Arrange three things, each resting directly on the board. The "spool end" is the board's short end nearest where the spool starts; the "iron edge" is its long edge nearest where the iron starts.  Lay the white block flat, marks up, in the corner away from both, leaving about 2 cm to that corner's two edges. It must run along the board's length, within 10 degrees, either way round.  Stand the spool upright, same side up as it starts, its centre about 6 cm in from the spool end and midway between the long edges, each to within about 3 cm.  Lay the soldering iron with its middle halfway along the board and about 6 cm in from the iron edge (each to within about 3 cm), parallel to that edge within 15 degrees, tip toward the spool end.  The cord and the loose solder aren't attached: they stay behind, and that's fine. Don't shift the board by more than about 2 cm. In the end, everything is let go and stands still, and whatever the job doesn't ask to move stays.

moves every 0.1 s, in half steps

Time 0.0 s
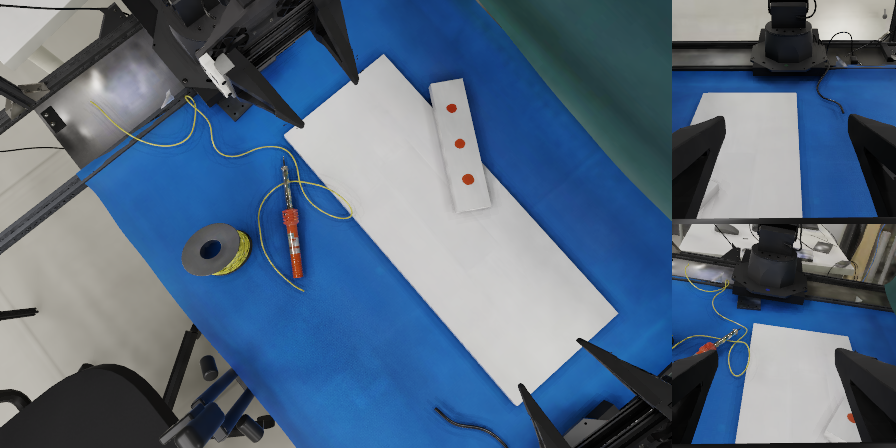C584 R551606228436506576574482564065 L497602292564505423423498436065

R495500509494502498500 L499504492507502501500
R491500516491502495500 L500508482514506502500
R484494534482504493500 L496514465526510504494
R479484548478506492500 L494512455533514502494
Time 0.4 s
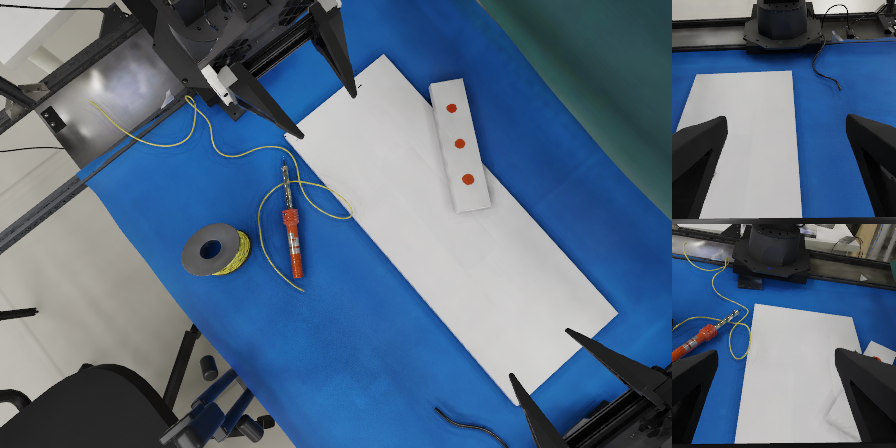C584 R549608231437516576574483565065 L497606289561515422421502439061

R479486558474510490500 L491514450538518502494
R480486562472510489500 L488514450540518500500
R482488564472512489500 L484514452540520500495
R483492565472512489500 L483514453540522500500
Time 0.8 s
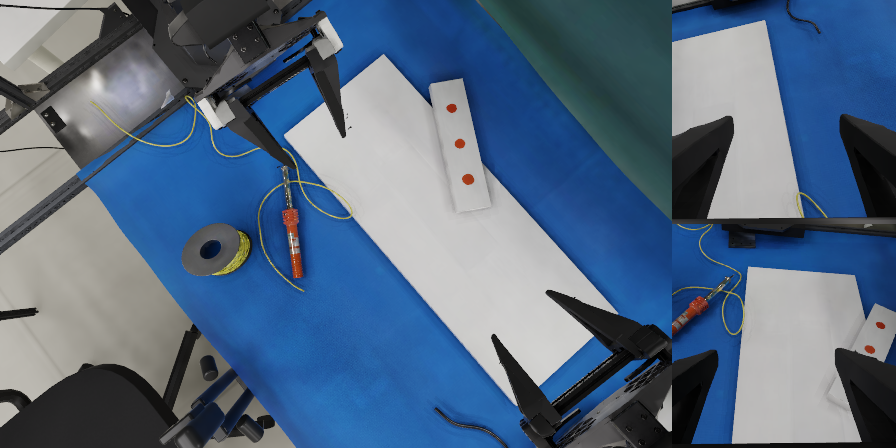C584 R546610241444536574576488563065 L494611281551537422414515451055

R486492565472512489500 L480510456538522499495
R487494563472512489500 L479510458534522500500
R489496562473514492500 L474510459534524500495
R490498560473514492500 L473510461534524498500
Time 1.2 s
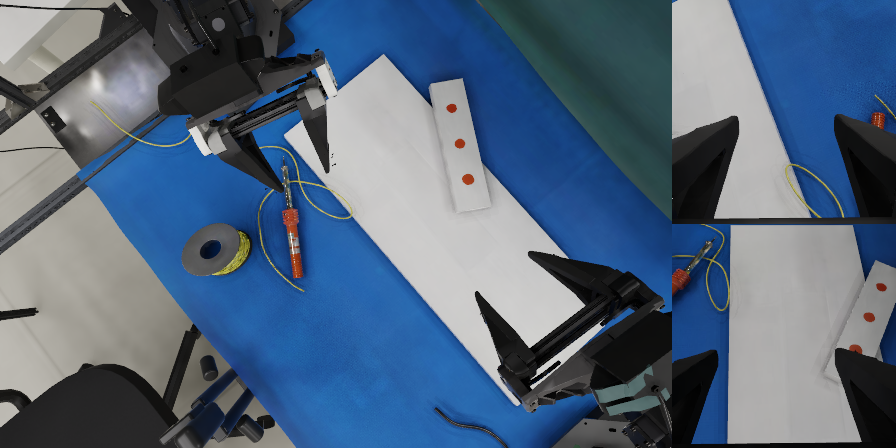C584 R543613250452553570579493560065 L490615275541553426409524467050

R493498560474514490500 L471510464533526499500
R496498560474514490500 L468508467534528498500
R498502557474514490500 L468508470533526499494
R500502555474514490500 L467506471531526498494
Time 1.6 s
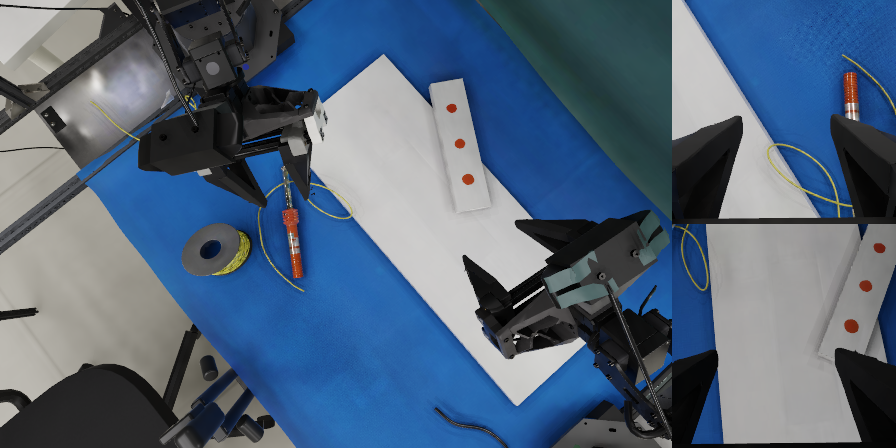C584 R542619261464572560584497554065 L483620269528572436405529491045

R502506555474516490500 L465504473531528498494
R504506554475516492500 L464504474530530499500
R506506551475514492500 L463504478528530498500
R509506550475516492500 L462504480528530498500
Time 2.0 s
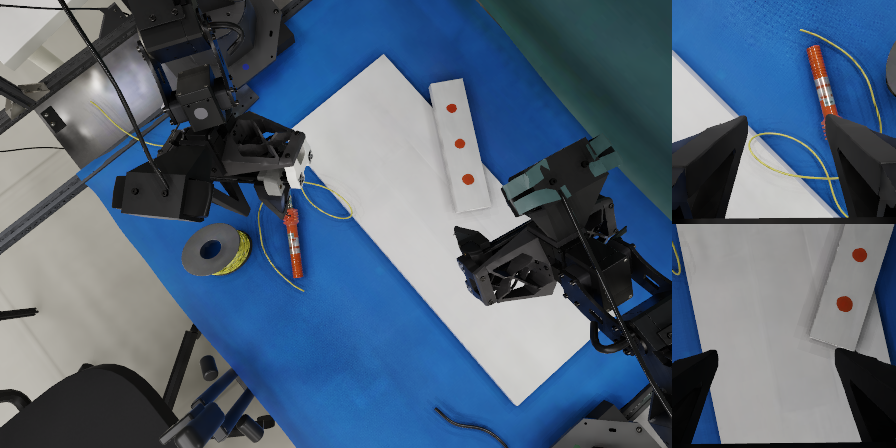C584 R542625269475584547588500547065 L477624266517584448405529515041

R512508547474516493500 L460502482528532498494
R512508545474516493500 L459500483528532498494
R514510544475516492500 L459498486527530500494
R514508542477516493500 L459498486527530500500
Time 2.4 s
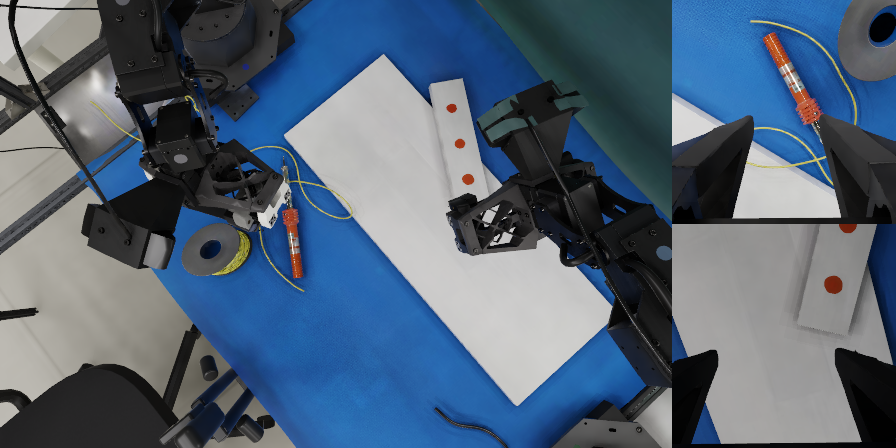C584 R544633275485594531592501539065 L470627264509593464411524539033

R518510537477516493500 L460496489526532501500
R520510535475518492500 L458496490526532501500
R521510534477518490500 L458496493526532501500
R523510531477516490500 L458494493526534501500
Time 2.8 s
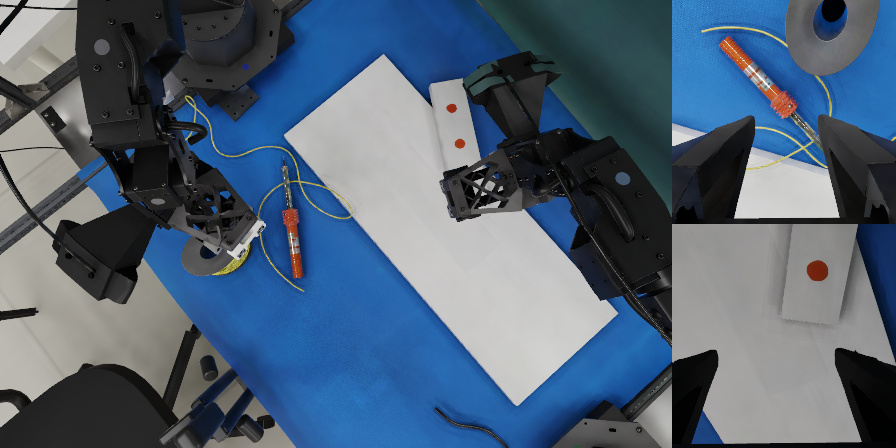C584 R547641280495599514595501530065 L463630263503598481421514559033

R526522531478516492500 L457496495526534501500
R526530528478516492500 L459500496526534501500
R519508521488512495500 L471496496514522502500
R512506513496508499500 L480508496509516502500
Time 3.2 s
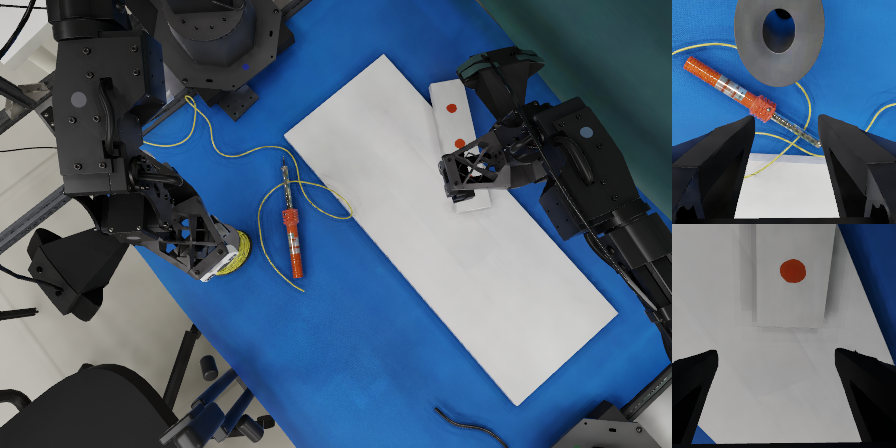C584 R550651283502600499597498523065 L457632263500600496432503574033

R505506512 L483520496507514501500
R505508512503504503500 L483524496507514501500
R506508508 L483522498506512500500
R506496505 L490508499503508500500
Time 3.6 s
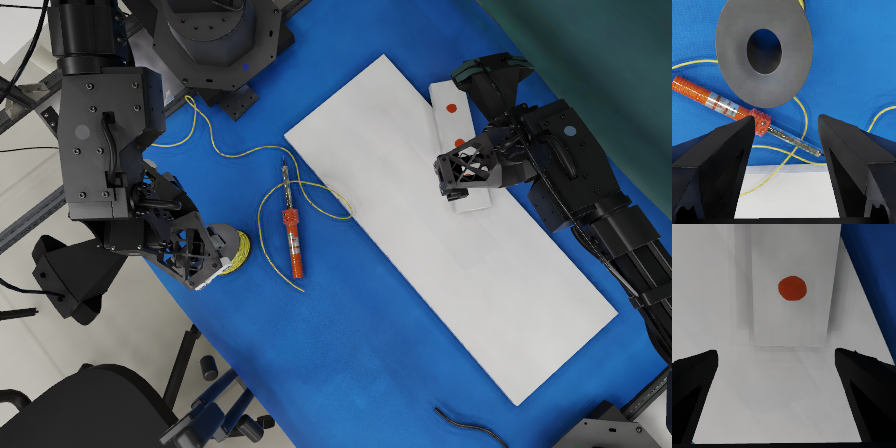C584 R551657284502600497597499522065 L454638262499600501438498578033

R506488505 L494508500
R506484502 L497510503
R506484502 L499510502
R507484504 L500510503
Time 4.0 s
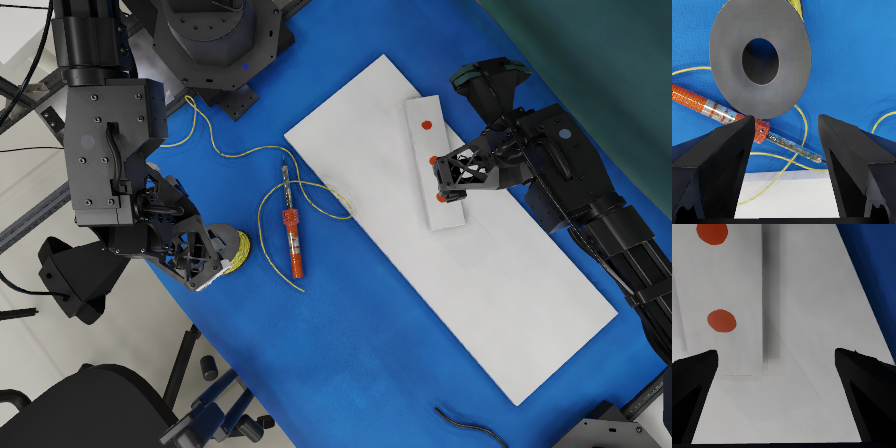C584 R551659284502600497597499522065 L454640262499600502438498579033

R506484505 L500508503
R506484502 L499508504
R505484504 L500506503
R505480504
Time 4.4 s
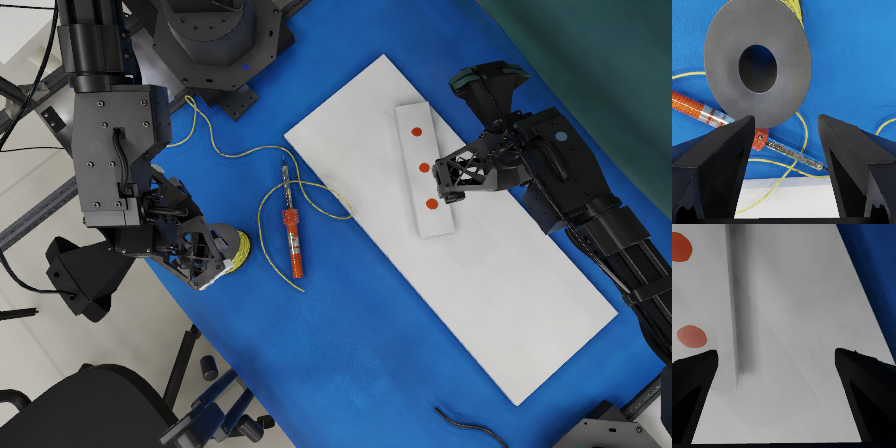C584 R551661284502600497598499522065 L454643263499600502438498579033

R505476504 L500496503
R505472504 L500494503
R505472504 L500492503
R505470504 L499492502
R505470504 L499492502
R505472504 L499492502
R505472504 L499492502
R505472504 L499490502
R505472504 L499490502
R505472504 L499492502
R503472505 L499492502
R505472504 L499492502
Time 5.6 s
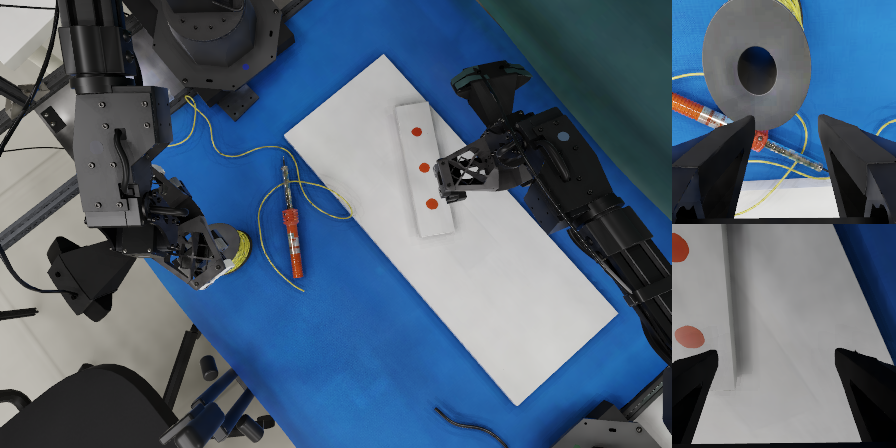C584 R551661284502600498598499522065 L454644263499600502438498579033

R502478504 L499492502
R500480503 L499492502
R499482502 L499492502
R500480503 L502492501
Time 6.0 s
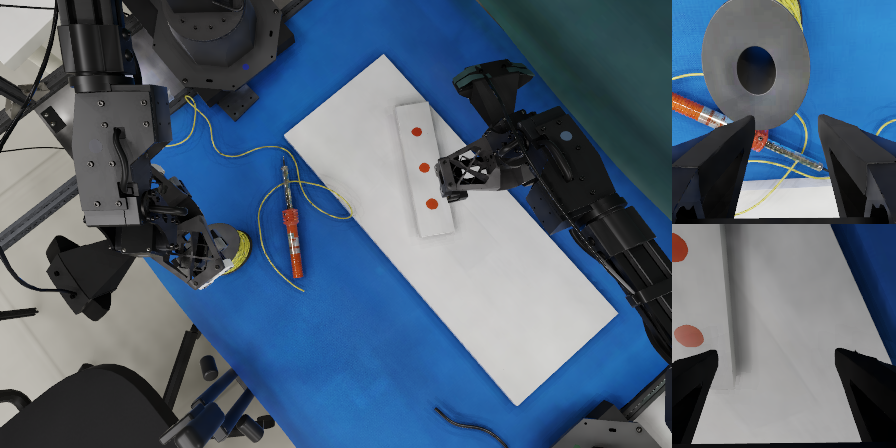C584 R552660284502600498598499521065 L454644263499600502439498579033

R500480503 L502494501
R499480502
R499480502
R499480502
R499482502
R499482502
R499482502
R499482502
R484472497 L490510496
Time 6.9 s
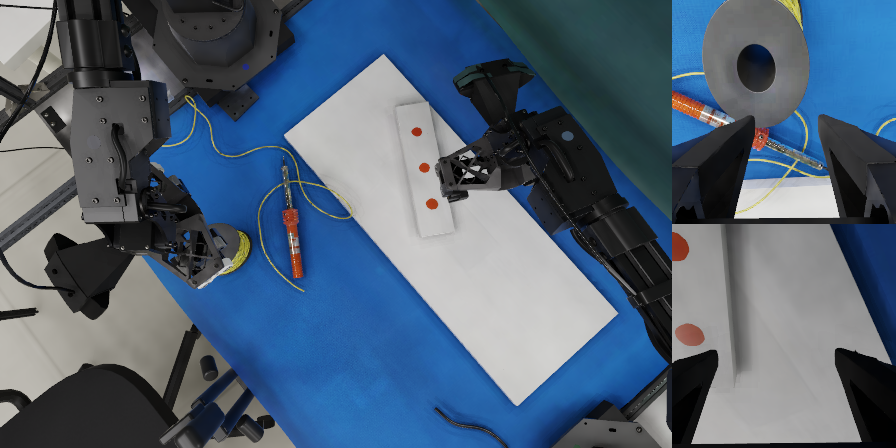C584 R552659284502600498598499521065 L454643263499600501439499579033

R472464489502502501500 L478520494
R456470483 L478530494499502502500
R443472483503500500500 L485534495
R442476484 L494532500
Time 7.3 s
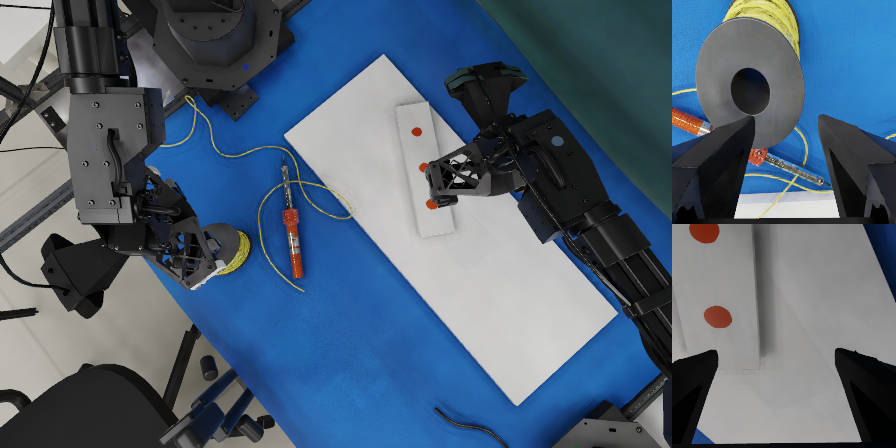C584 R546657281502600497598498519065 L451646262499600500440500580033

R452480488 L496528499
R466484494 L497524500
R476492500 L497516500
R482498503 L496514502
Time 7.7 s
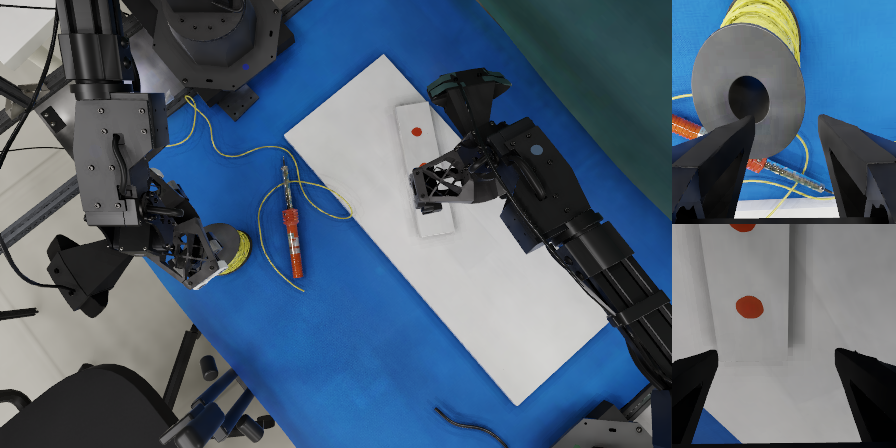C584 R542656279502600497598498519065 L451648262499600500440500580033

R483504501 L497510500
R483510501503500503500 L497510500
R483514498 L497510500
R485520495 L497510500
